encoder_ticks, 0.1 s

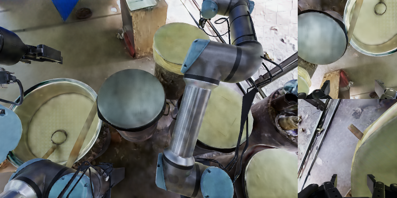R joints 73 -33 39 -116 -101 -62, 912 -430 145, 26 -27 -93, -64 67 -38, 63. L joints 71 -127 112 -103 -83 -15, 371 289 416, 47 -2 -88, 3 100 0, 88. Camera 80 2 750, 42 -4 -91, -4 -100 3
2880,1673,2493,732,904,1337,63,2860,608,3326,878,1108,1878,88

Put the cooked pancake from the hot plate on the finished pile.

2878,1571,2609,718,905,1335,88,2860,608,3326,878,1108,1878,88
